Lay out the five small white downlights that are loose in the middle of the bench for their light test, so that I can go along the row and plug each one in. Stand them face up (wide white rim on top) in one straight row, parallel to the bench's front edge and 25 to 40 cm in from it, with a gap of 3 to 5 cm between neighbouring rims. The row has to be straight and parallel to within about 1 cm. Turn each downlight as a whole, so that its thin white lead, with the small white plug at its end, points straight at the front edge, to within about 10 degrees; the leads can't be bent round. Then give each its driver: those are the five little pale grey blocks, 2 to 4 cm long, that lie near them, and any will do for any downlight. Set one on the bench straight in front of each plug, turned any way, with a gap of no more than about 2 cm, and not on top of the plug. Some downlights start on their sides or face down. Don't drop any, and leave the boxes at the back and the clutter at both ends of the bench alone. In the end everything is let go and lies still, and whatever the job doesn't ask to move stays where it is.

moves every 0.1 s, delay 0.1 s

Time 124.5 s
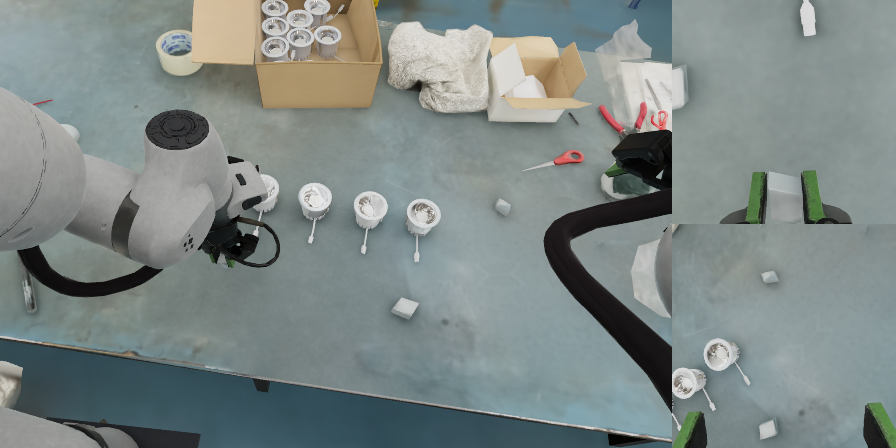C560 R596620331507588547572528437086e567577184 L464700346502600501597499477019e430551273

L522519539499492502490
L516519530499493502490
L512524523499495502490
L508526517499496501490
L505526515500497501490
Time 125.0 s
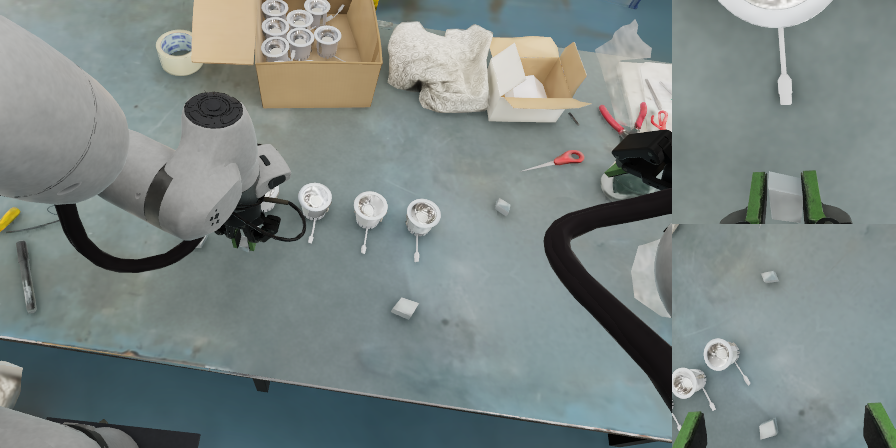C560 R596620331507588547572528437086e567577184 L471703354501600500599499484019e433554285

L503521514501497501490
L502520514502498501490
L500518513502498501490
L500517512502498501490
L500517511502498501490
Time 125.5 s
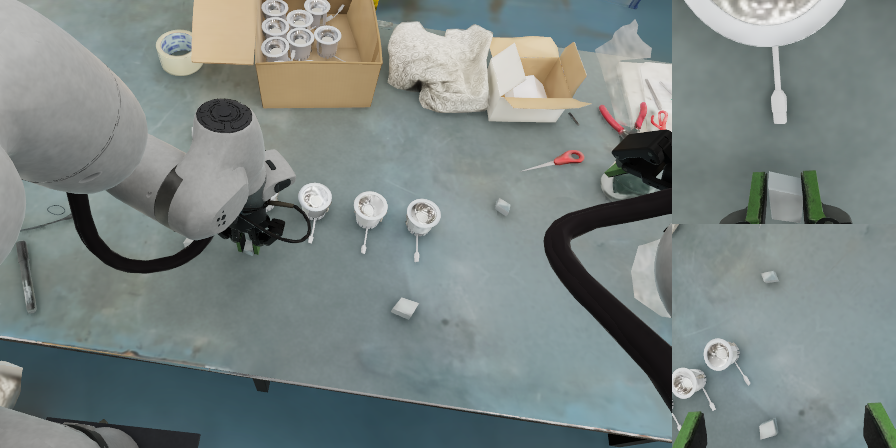C560 R596620331507588547572528437086e567577184 L472709355500600498599499485019e435556291

L500517511503498500490
L500518511503499500490
L499516511503499500490
L499513511
L500510511503498501490
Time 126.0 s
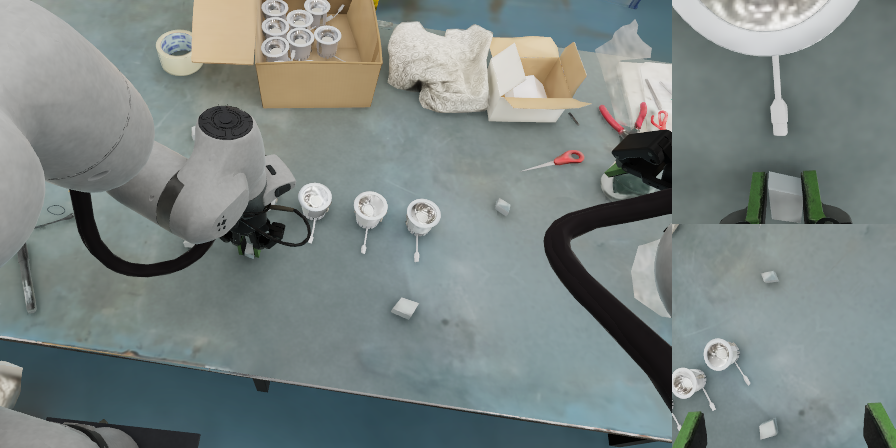C560 R596620331507588547572528437086e567577184 L472712355501600498599499485019e435558294

L500508511503498501490
L500507511503499501490
L500507510
L499507508
L500506505
